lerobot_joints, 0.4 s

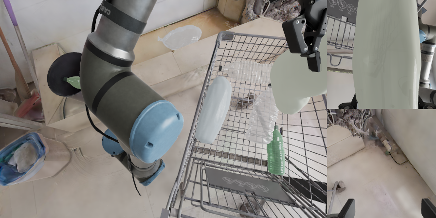R joints -72 -54 -110 -79 83 14, 373 -529 845, 48 0 -88, 3 -100 1, 88. L joints -118 -107 -40 -159 41 -44, 220 -21 1013, -67 -49 -55, 57 -82 5, 66. Camera -16 198 1360, 23 17 -96, 24 -96 -11
{"right_j1.pos": -71.8, "right_j2.pos": -54.2, "right_j3.pos": -110.5, "right_j4.pos": -79.3, "right_j5.pos": 82.7, "right_j6.pos": 14.5, "right_grip.pos": 100, "left_j1.pos": -118.1, "left_j2.pos": -106.5, "left_j3.pos": -39.8, "left_j4.pos": -159.4, "left_j5.pos": 40.8, "left_j6.pos": -44.0, "left_grip.pos": 75}

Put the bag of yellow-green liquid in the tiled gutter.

{"right_j1.pos": -71.8, "right_j2.pos": -54.2, "right_j3.pos": -110.5, "right_j4.pos": -79.3, "right_j5.pos": 82.7, "right_j6.pos": 14.5, "right_grip.pos": 100, "left_j1.pos": -111.4, "left_j2.pos": -109.5, "left_j3.pos": -31.7, "left_j4.pos": -170.9, "left_j5.pos": 45.3, "left_j6.pos": -36.0, "left_grip.pos": 29}
